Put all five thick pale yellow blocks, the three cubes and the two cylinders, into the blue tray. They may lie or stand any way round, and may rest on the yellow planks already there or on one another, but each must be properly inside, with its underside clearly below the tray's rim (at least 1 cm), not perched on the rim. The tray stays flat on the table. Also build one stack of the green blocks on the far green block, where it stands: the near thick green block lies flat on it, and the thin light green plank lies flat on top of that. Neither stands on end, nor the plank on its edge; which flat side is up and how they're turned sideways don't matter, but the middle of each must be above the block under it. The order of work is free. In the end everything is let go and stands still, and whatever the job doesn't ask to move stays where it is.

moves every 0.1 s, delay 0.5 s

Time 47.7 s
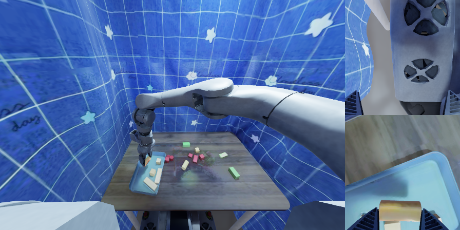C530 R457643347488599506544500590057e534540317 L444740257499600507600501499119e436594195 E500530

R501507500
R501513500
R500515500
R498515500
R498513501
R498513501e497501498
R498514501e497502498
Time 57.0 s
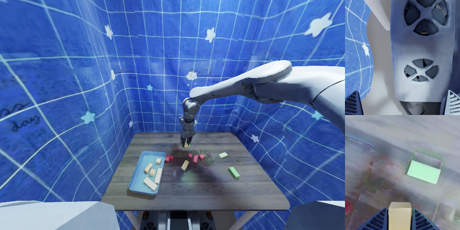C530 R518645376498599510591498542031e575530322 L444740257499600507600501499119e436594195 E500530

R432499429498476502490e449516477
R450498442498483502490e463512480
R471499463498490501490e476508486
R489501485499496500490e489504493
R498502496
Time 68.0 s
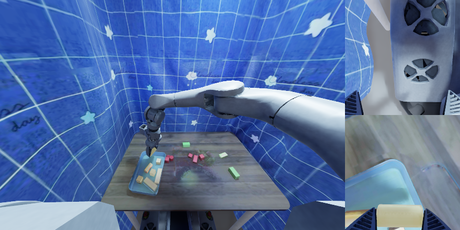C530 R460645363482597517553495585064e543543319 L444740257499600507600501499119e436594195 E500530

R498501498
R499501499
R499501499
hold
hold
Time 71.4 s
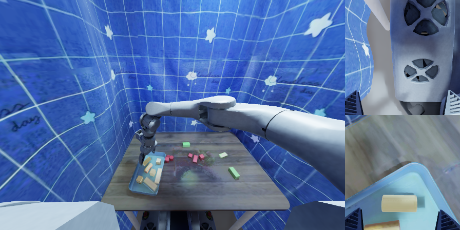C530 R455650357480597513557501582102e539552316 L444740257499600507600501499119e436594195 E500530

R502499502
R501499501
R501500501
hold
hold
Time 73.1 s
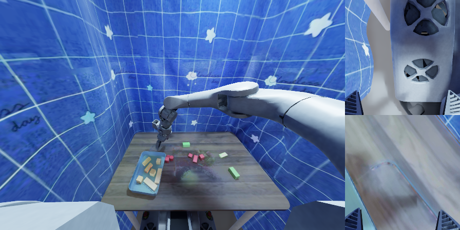C530 R481644388483593532560484579103e560542322 L444740257499600507600501499119e436594195 E500530

R589475525506490496500e556477477
R588481505503489495500e555479471
R584488487500488495500e553482465
R578497468496487495500e549486461
R570505452493486496500e545490458
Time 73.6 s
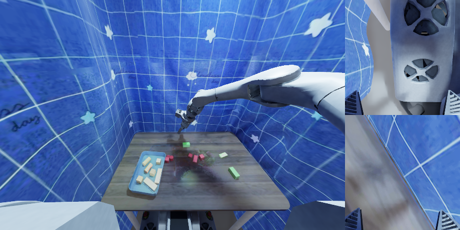C530 R522634421483584551552463577103e585531319 L444740257499600507600501499119e436594195 E500530

R561511438491486497500e540495455
R552516427489486497500e535499454
R543519420488486498500e529504455
R533521417488486499500e524507457
R524520419488487500500e519510460
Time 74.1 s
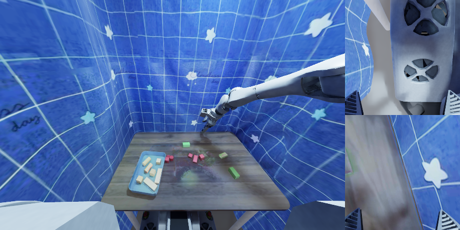C530 R566631414481587545527461588103e611523303 L444740257499600507600501499119e436594195 E500530

R516518424488488500500e514512465
R511516430489488500500e510512469
R507514439491489500500e507511473
R504510452493492501500e505510479
R502506466495494501500e503508485
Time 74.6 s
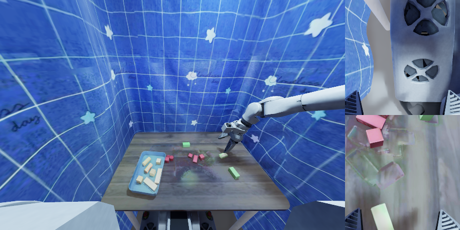C530 R590644372478596519500481598103e627524281 L444740257499600507600501499119e436594195 E500530

R501503482497496500500e501505491
R500501494e500502497
R499500499
hold
hold
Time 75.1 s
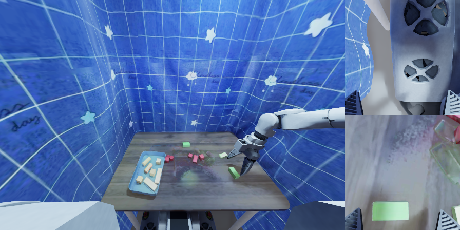C530 R595652340477597497481499598103e631529268 L444740257499600507600501499119e436594195 E500530

hold
hold
R501506501
R501512501
R501515502
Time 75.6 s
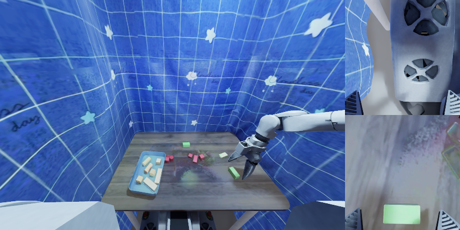C530 R595652337476597494479500598103e632530266 L444740257499600507600501499119e436594195 E500530

R500511501
R500511500
R499513501
R500512500
R500511500
R500510502
R500506501500500500460
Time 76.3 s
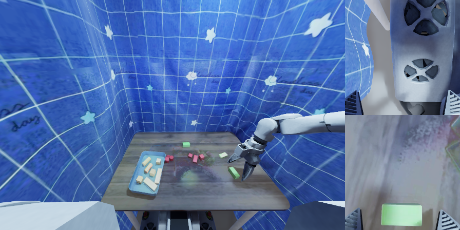C530 R595657337477597494478501598103e631531269 L444740257499600507600501499119e436594195 E500530

R499502501500500500460
R499500502501500501465
R499500502501500501484
R500500502501500500484
R501500502501500500484
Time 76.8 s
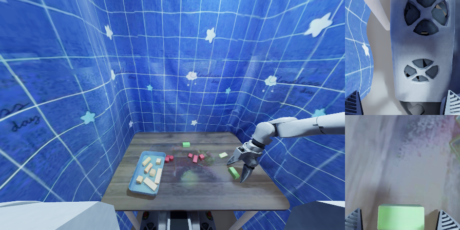C530 R595663337477597494478501598093e631532272 L444740257499600507600501499119e436594195 E500530

R501492501
R501485500
R498473502
R497465504
R493468509
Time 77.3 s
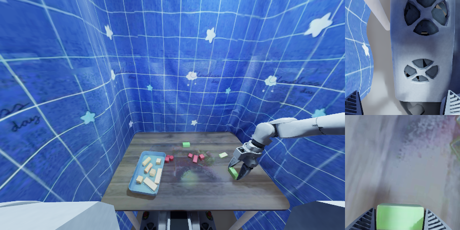C530 R595663337476597494478500598065e631532271 L444740257499600507600501499119e436594195 E500530

R490476512
R493488506
R498495503
hold
hold
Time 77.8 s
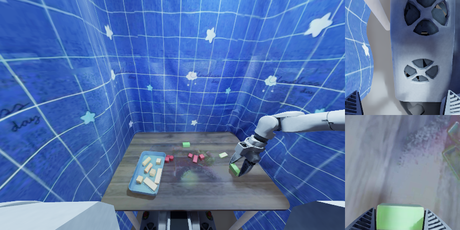C530 R594652338476597494478500597065e631530268 L444740257499600507600501499119e436594195 E500530

R502498504499502499490e499497504
R509497515500505497490e497493512
R518497530501508494490e494489523
R519494547502511493490e489486535
R515493559502513492490e482486545
R505493568503514492490e474489552
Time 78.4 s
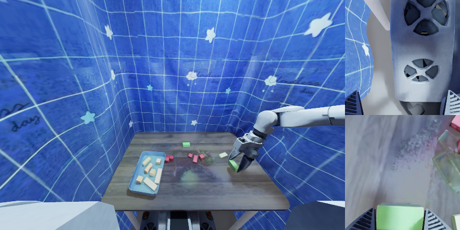C530 R592648340476597495478500598065e631528269 L444740257499600507600501499119e436594195 E500530

R487496573504514493490e466495556
R465500573504513495490e457502558
R442506565503512498490e449510556
R422513552502511501490e444517550
R409519536501510504490e442522542
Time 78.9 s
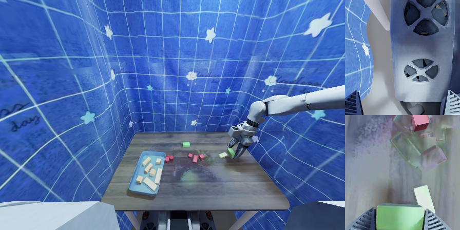C530 R598643363485599502497498600065e625523284 L444740257499600507600501499119e436594195 E500530

R403522519498509506490e443526533
R405523505496508506490e445527524
R415522494496506506490e453525516
R434518489496504505490e465520509
R462512491497503503490e478513504
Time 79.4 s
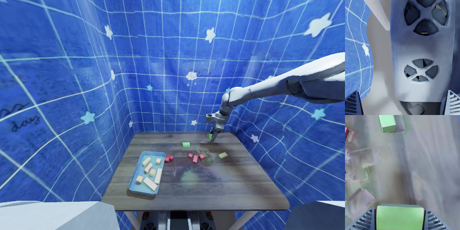C530 R570643397487598512522491597065e602526311 L444740257499600507600501499119e436594195 E500530

R486506496e491506502
R498502499
hold
hold
hold
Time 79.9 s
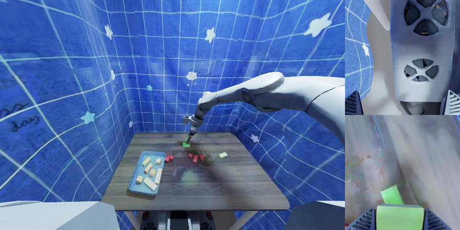C530 R529651399478597509534499594065e580536321 L444740257499600507600501499119e436594195 E500530

R500504500
R500508500
R499508501
R499507501
R498504501
R499501501
R499500501500499500514
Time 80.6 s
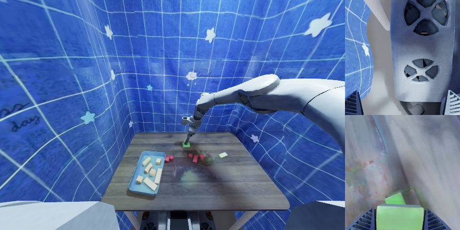C530 R527653398477597508535500594065e578538321 L444740257499600507600501499119e436594195 E500530

R499500501500499500512
R499500500500499500510
hold
hold
hold
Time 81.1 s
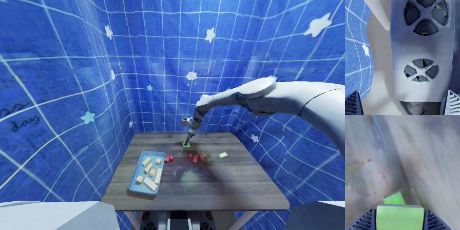C530 R527655398477597508536500593066e577540321 L444740257499600507600501499119e436594195 E500530

R500486500
R500472500
R514463497
R524461492
R521476497
R509490502
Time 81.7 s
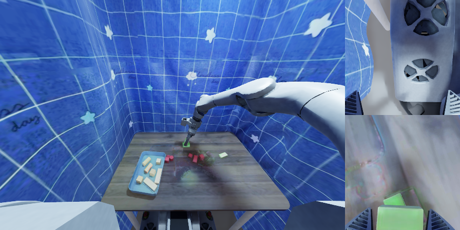C530 R526654398477597508534501594075e577539321 L444740257499600507600501499119e436594195 E500530

R504499500
R503500500
R503500501
R503500501
R503500501
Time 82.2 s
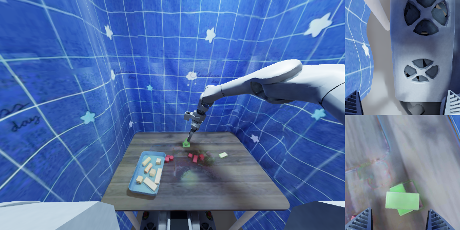C530 R531641396477597508534501594075e585528320 L444740257499600507600501499119e436594195 E500530

R502499501
hold
hold
hold
hold
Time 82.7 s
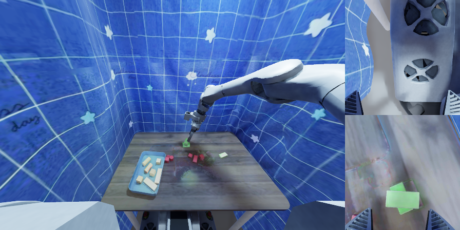C530 R532641396477597508534501594075e585528320 L444740257499600507600501499119e436594195 E500530

R502500502e502500499
R505500507502498501500e505501498
R510500511504495502500e511502496
R516500514505493503500e515504494
R521501514505491503500e518506493
R528501512505489503500e520507491
R534503507505487502500e523507489
R540506499505485501500e525508487
R544509489503484500500e525509485
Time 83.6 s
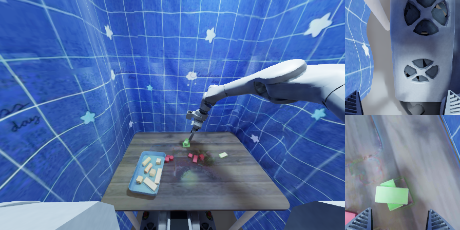C530 R536640400476596511531497595075e588528319 L444740257499600507600501499119e436594195 E500530

R548511479500483499500e524509484
R551514470499482498500e523509484
R553516462498483498500e523508482
R552516455496484497500e521508482
R549515453494484497500e517508484
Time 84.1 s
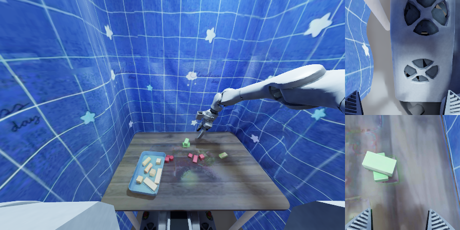C530 R553641404471595514509488599075e599531313 L444740257499600507600501499119e436594195 E500530

R544513453494486497500e514507486
R538511459495489497500e513505487
R527508466495492498500e509504490
R516506478497494499500e505503495
R506503489498497500500e502501498
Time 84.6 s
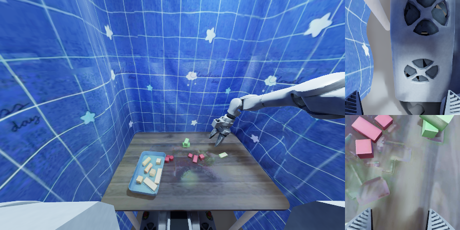C530 R580648387473596502479492597075e610535305 L444740257499600507600501499119e436594195 E500530

R501501495
R499501497
R498501497
R498501497
R498501497
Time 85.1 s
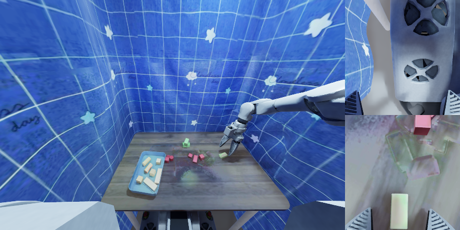C530 R595652372478597492465499593075e614537300 L444740257499600507600501499119e436594195 E500530

R498501498
hold
hold
R498506500
R497512500500501500500
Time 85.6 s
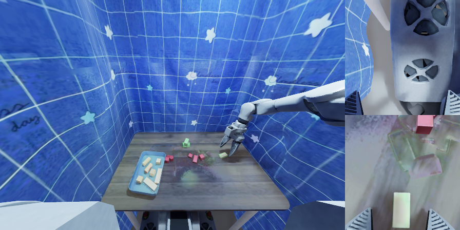C530 R595652371478597491464500593075e614537300 L444740257499600507600501499119e436594195 E500530

R496514502
R497511503
R499511503
R500513504
R499512503
R498511502
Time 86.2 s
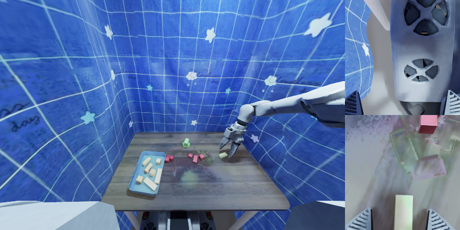C530 R594655370478597490464501593075e613539301 L444740257499600507600501499119e436594195 E500530

R498511502
R499506502501501500460
R499502502501501500460
R501500503501501500463
R503500502501501499487
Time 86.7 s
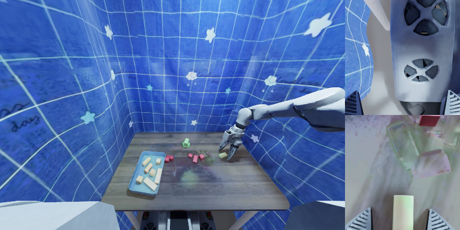C530 R594662371478597491464501593075e612543302 L444740257499600507600501499119e436594195 E500530

R502500502500501499491
R503499502500501500491
R501500501500500500491
R498489500
R498479500
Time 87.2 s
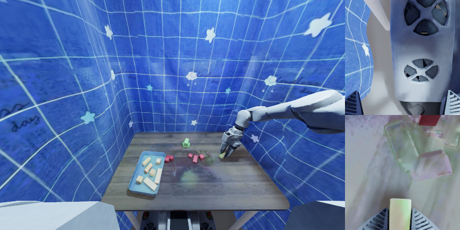C530 R593664371477597491465500594029e611545302 L444740257499600507600501499119e436594195 E500530

R497466504
R492457506
R487460509
R485468510
R492484506e498484503
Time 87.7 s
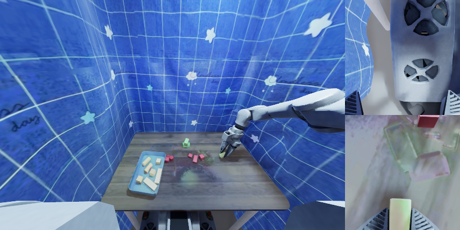C530 R593661371477597491465500594029e612543302 L444740257499600507600501499119e436594195 E500530

R498494503e498491502
R499497504
R499498503
R499498502
R499498502
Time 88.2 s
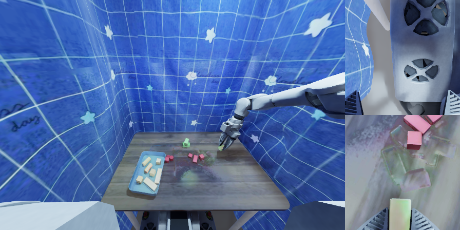C530 R587645373478597491465501594029e614532301 L444740257499600507600501499119e436594195 E500530

R499499502
hold
hold
hold
hold
R495499504501501501490e499499501
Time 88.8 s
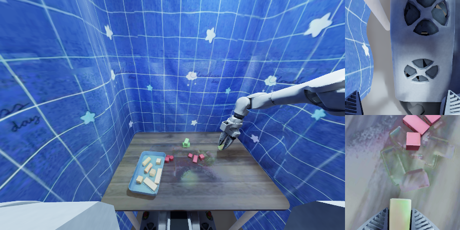C530 R587644374478597491465501594029e613530302 L444740257499600507600501499119e436594195 E500530

R485498514502505501490e495498505
R472496527503509502490e488497511
R458494539504513503490e481496517
R451493545504516502490e475495521
R447495544503518502490e470495523
R442496541502519502490e465495523
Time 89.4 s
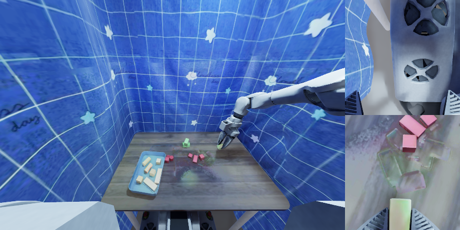C530 R585644376476597493467499594029e612530303 L444740257499600507600501499119e436594195 E500530

R444501531500520500490e462496522
R448505519498520499490e461497520
R451507508496518498490e461498517
R456509498495516497490e461499515
R462511490494514496490e464499511
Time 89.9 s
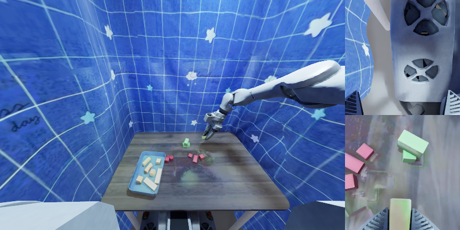C530 R560640397469595507494491599029e601528311 L444740257499600507600501499119e436594195 E500530

R470511485494511496490e469500508
R480510485495507496490e478500505
R492507489497504497490e487500502
R501504495499502498490e496499501
R505503497
